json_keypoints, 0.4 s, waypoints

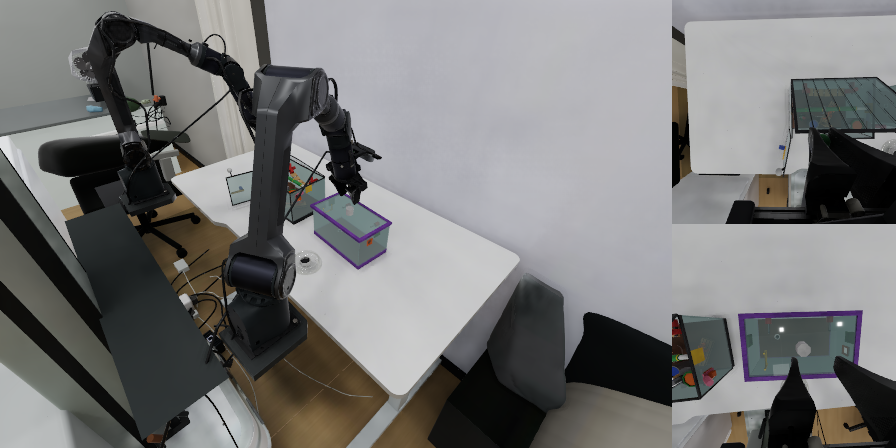R 389 -119 182, 23 -1 -97, -8 -100 0, 47. L 366 251 255, 36 0 -93, -1 -100 0, 17. Camera -149 -625 653, 55 57 -61, 72 -69 0
{"right": {"points": [362.1, -117.5, 298.9, 391.8, -85.8, 182.1, 386.4, -152.6, 181.8]}, "left": {"points": [323.1, 250.7, 367.0, 366.1, 232.6, 254.9, 366.3, 269.4, 255.1]}}

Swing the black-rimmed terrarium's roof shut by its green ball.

{"right": {"points": [361.8, -116.0, 304.2, 391.9, -83.4, 187.5, 386.7, -151.6, 187.2]}, "left": {"points": [286.9, 251.0, 291.3, 313.8, 241.2, 174.3, 313.9, 261.2, 174.4]}}
